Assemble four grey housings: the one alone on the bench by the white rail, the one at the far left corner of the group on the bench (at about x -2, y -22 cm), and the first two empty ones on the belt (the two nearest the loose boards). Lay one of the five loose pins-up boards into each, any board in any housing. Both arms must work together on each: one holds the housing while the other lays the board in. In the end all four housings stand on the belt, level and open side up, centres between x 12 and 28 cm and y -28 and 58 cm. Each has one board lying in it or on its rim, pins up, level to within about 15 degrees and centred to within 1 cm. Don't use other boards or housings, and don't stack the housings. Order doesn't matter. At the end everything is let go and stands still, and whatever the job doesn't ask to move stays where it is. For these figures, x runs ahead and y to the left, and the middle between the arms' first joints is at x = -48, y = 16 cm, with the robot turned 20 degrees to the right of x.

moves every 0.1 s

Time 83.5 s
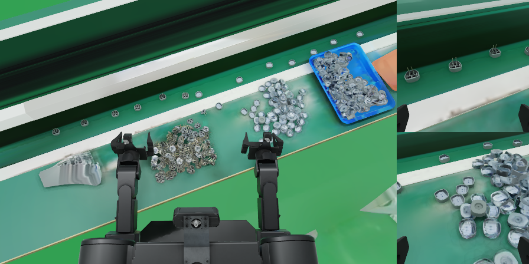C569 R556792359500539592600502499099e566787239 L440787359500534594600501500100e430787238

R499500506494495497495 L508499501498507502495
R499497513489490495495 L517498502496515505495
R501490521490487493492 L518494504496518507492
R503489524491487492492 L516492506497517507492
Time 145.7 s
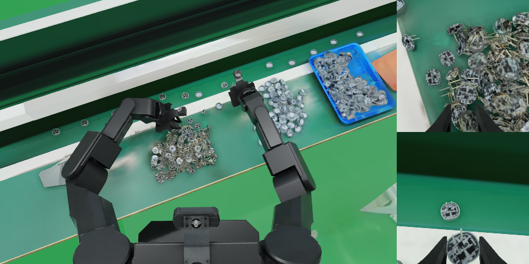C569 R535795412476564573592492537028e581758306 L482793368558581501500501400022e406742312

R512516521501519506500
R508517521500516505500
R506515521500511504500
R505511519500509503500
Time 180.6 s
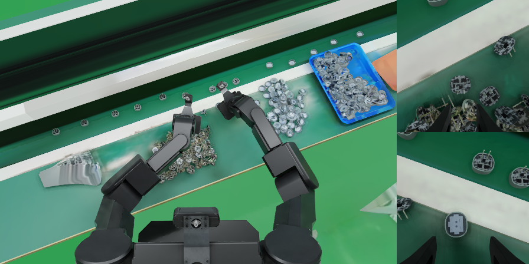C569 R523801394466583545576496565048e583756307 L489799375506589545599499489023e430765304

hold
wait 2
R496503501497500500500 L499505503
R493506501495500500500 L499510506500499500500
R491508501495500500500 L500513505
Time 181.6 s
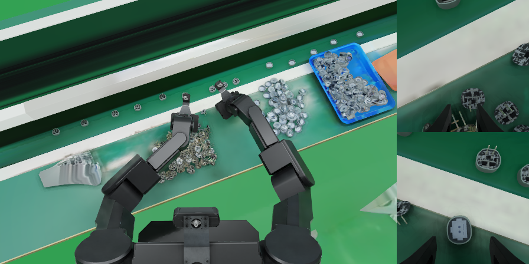C569 R522804394467585541577499564048e580756309 L486804378503588546600502490023e431765304

R494508503 L509507501
R494505501 L508505501
R495503500 L507506500
R497502500 L506506498
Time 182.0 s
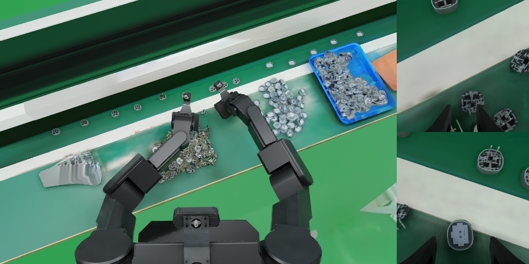C569 R521805395466585540577500564048e579756309 L487805380504588547600501490023e432765304

R497502500 L506506497
R496502500 L506505497
R497502500 L506505497
R497501500 L505505497
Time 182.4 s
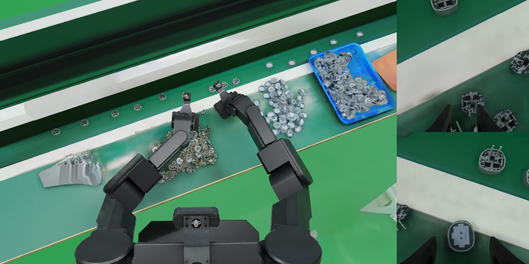C569 R520806395467585540577500564048e578756310 L487805380504588547600501490023e432765304

L506504497
L505504496
L505504496
L504504497
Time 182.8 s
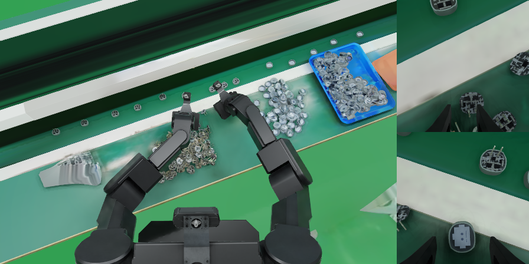C569 R520806395467585540576500564048e578756310 L487805380504588547600500491023e432765304

L504503497
L503503497
L501502497
hold
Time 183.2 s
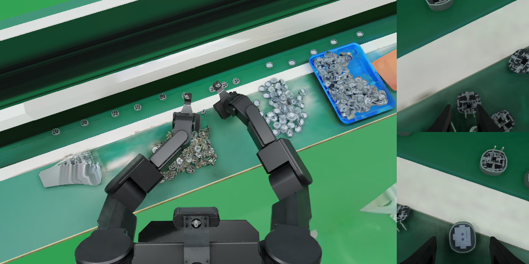C569 R520806395467585540576500565048e578756310 L488806380504589546600500491023e433765304

L501498500
L500497501
L500497501
L500498500
hold
L502499500
L505499500
L504499500
L504499500
L503498500
L503498501
L503499501
L502499501
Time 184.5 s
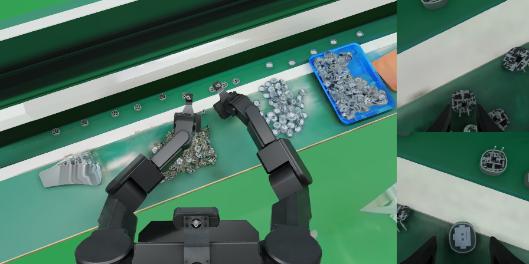C569 R520806395467585540576499565048e578756310 L490806379505589546600499490023e434766304

hold
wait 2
R498501502504500502500
R496502503508500504500
R497508500505500502500
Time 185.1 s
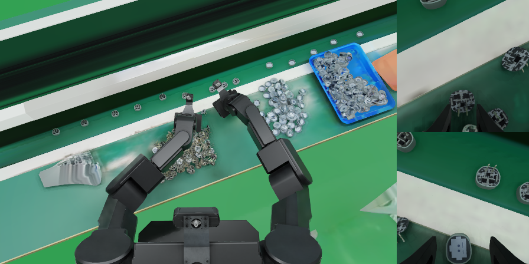C569 R519804398464581547576496565048e578756310 L490806379505589546600499490023e434766304

R499512497
R498512496
R499512497
R499509497
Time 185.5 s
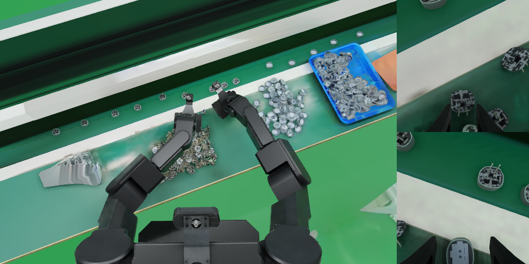C569 R518806398464580547576496565048e577756310 L490806379505589546600499490023e434766304

R501506497
R501504497499500500495 L499500500500499500495
R501504497499500500495 L499500500500499500495
R501504497499500500492 L500500500500500500492
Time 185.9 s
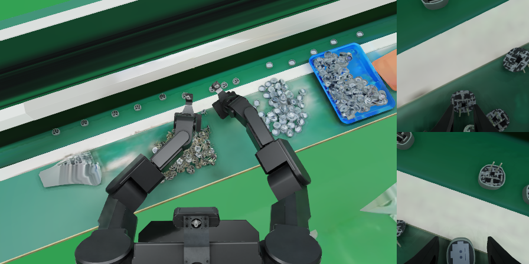C569 R518807398464580547576496565042e577756310 L490806379505589546600500491017e434766304

R501504497499500500492 L500500500500500500493
R501503498499500500492 L500500500500500500494
R501504498499500500492 L500500500500500500495
R501503498499500500492
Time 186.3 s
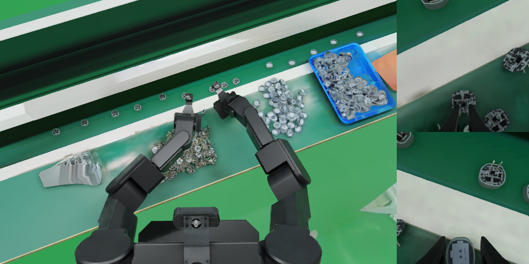C569 R518807398464581547576496565029e577756310 L490806379505589546600500491009e434766304

R500502498500500500492
R501502499500500500494
hold
hold
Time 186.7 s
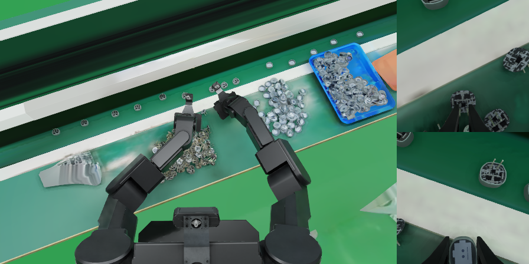C569 R518807397464581547576496565024e577757310 L490806379505589546600500491008e434765304

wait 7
R500490498 L500489500
R500479498499502500500 L500479500
R499477495500509501500 L501471501
R500475495502516502500 L500465505
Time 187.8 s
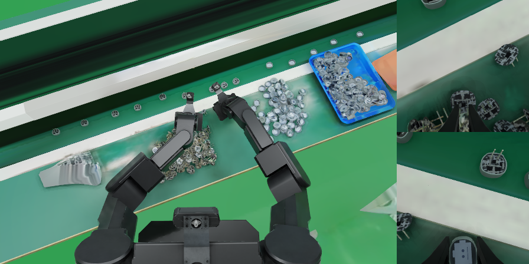C569 R518806395468583545580498560024e577758308 L491802377504590543600499491008e434765305

R498479491502518502500 L497466505504502499500
R494483490501518502500 L495469504504503499500
R490483491501517503500 L495478501506509496500e476492501
R487481492502516504500 L496484501508514493500e469496494
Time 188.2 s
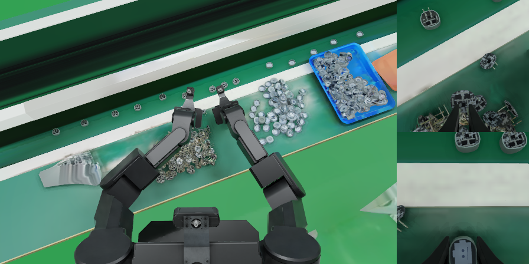C569 R521805389486585550595497532024e574766301 L492791379513587548598495481008e429762307

R490483491502517503500 L491489498509515493500
R494486491501518502500 L492493497508514492500
R492490491501518503500 L493498493507514492500
R492492492501518503500 L491498495507514492500
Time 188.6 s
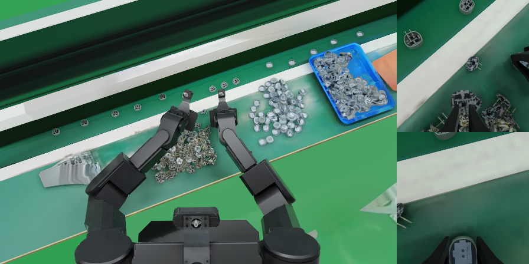C569 R522805384500586552600496505024e567771297 L492788377535578552590489457008e418762302

R493499496501510503500 L490497496507514492500
R494504501501502503500 L489497497507513493500
R501505504 L490499496506514493500
R502505505 L491500497506514493500
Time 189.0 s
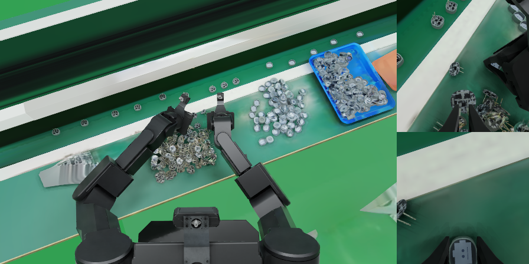C569 R520807382501585553600498501024e564773296 L493785375556566550575485435008e409760298

R501502504 L488502500506512493500
R500499504e494502499 L485505501505512494500
R500498503e494502499 L484504502506512494500
R499498502 L485504503506512494500
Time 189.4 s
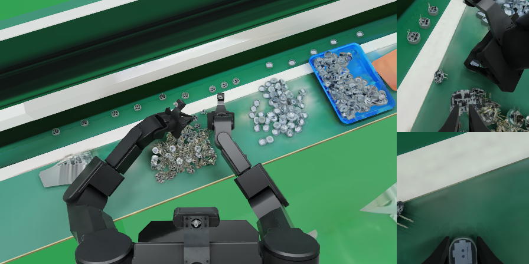C569 R520808383501585552600499501024e563773295 L493785372574553541556485418008e403757297

R500498503 L486501505506512494500
R500498503 L487501505506512494500
R500498502 L487504504506512494500
R500498502 L486506504506512495500
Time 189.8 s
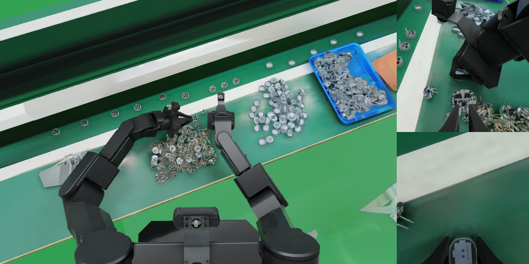C569 R520808383500585552600499500024e563773295 L493783370588539528534489407008e402753300

R500498502 L486505505505512496500
R500498502 L487503506506512495500
R500498502 L490501506506512494500
L494501504505512493500
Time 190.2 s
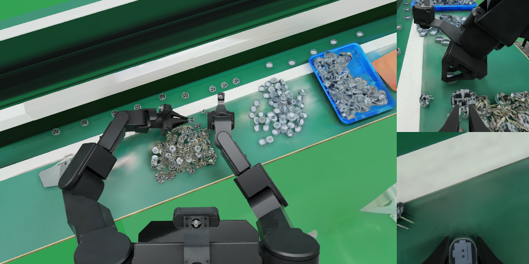C569 R520808383500585552600499500024e563773295 L489783369595529514516497401008e402748305

R500499501500500500517 L498501504503507497500
R500500500500500500517 L498501507
R500499500501500500511 L499499504
R500498501 L499500502
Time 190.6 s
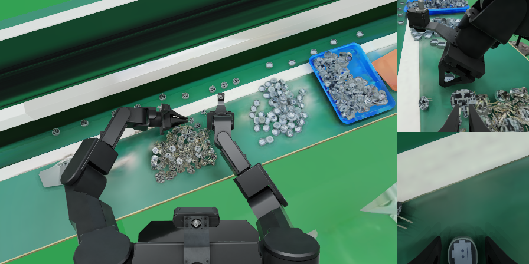C569 R520808383501586552600499500039e562773295 L489784370596527508509499400008e405747308

R500497501 L500499502
R500497501 L500499502
R500498500 L500499502
L500499502
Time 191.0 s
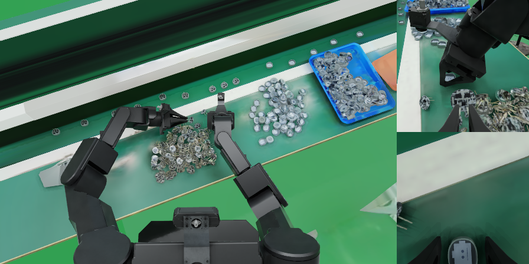C569 R520808383501586552600499500039e562773295 L489784370596527509509499400008e405746308

hold
hold
hold
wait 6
R500487500500496500500
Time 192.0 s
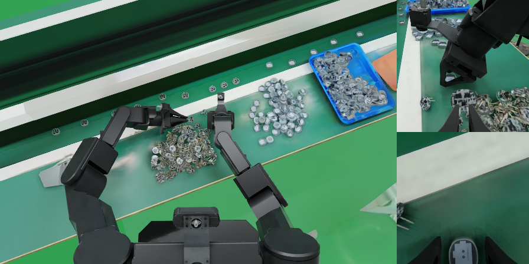C569 R519808382500586552600499501039e563773295 L489784370596527509509499400008e405746309

R501473500501493501500
R504474501504487502500
R508481504506483503500
R512491502505482502500
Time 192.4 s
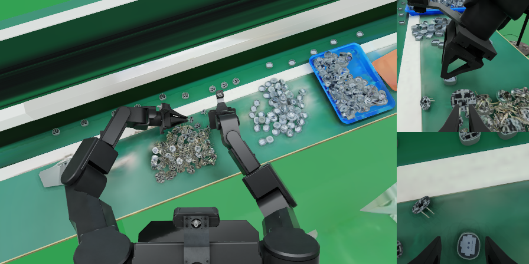C569 R518800382485583554597503523039e571772294 L489784370596527509509499400008e405746309

R511495500504482502500
R512496500504483502500
R512496500504483502500
R512496501504483502500
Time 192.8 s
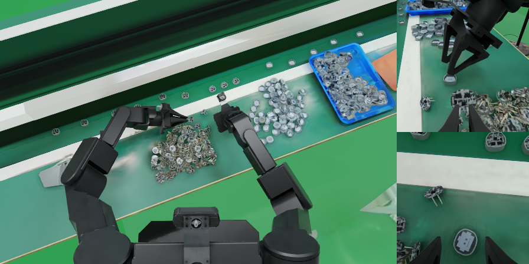C569 R519799381466579552587505550039e582768293 L489784370596527509509499400008e405746309

R513495503504483502500
R513498504503483502511
R516504503502484501511
R516507502501484500507
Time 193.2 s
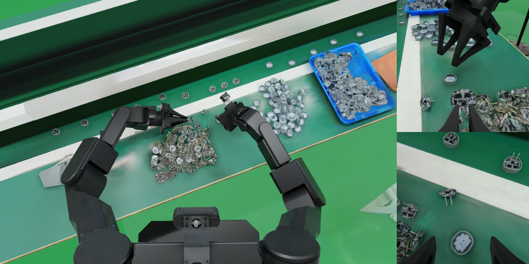C569 R520795381448572545569505572049e590762295 L489784370596527509509499400008e405746309

R514508501501484500500
R514506503502484501500
R515506503501484501500
R517508503501484500500
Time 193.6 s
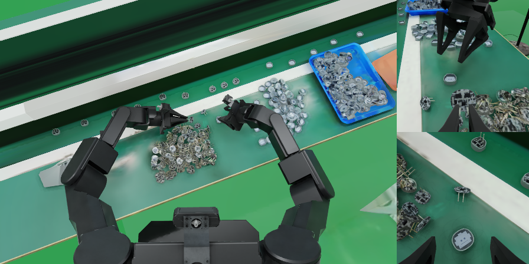C569 R521794380433567532546503589049e594755301 L489784370596527509509499400008e405746309

R516507504501484500500
R517508503501485500500
R517507504501485500500
R513511505500493499500
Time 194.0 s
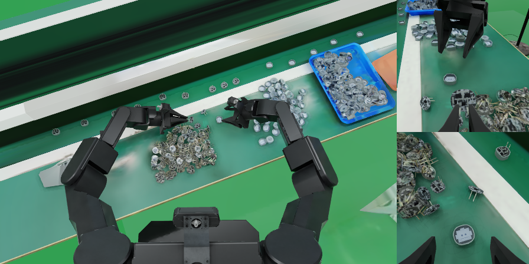C569 R523794379425564518523499597049e594747307 L489784370596527509509499400008e405746309

R507512507
R500513501
R497514500
R495514500
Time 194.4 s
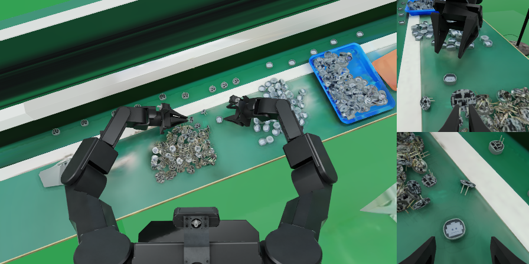C569 R525797381426564519523498597049e593746309 L489784370596527509509499400008e405746309

R495513500
R496512500
R498510499
R499508499
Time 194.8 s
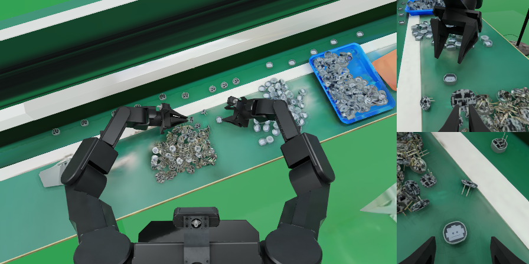C569 R523799381426564519523498597049e592746310 L489784370596527509509499400008e405746309

R500507499
R500507499
R500506499
R500506499
R499505499
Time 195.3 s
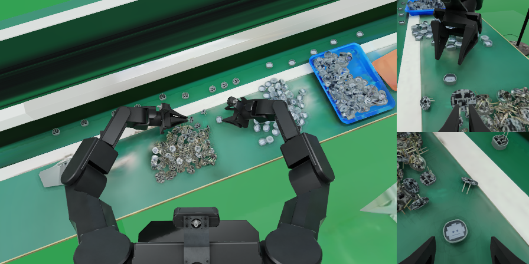C569 R523800381426565518523499597049e592746310 L489784370596527509509499400008e405746309

R499503499
hold
hold
hold
R497504496
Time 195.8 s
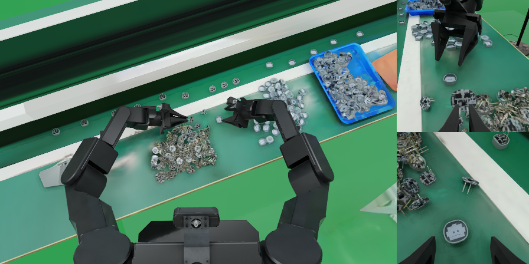C569 R523800381426565519524499597049e591747310 L489784370596527509509499400008e405746309

R494507493
R492508492
R491508493
R489506498
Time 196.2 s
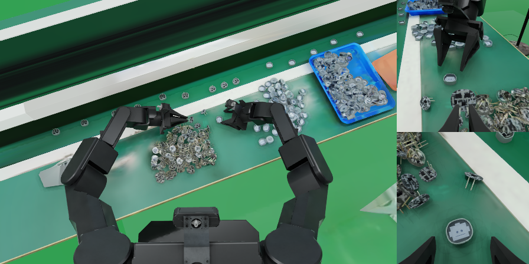C569 R523803380427565519525500597049e591748309 L489784370596527509509499400008e405746309

R489508500
R492510500
R495510501
R498508501
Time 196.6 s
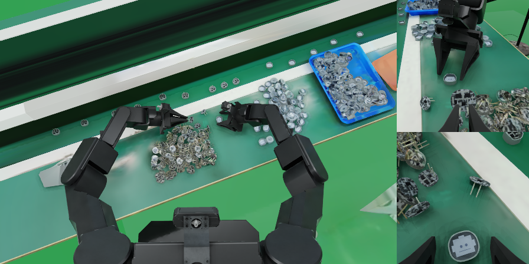C569 R519806380426565518523499597049e588749311 L489784370596527509509499400008e405746309

R498507501
R498503501
R498502501
hold
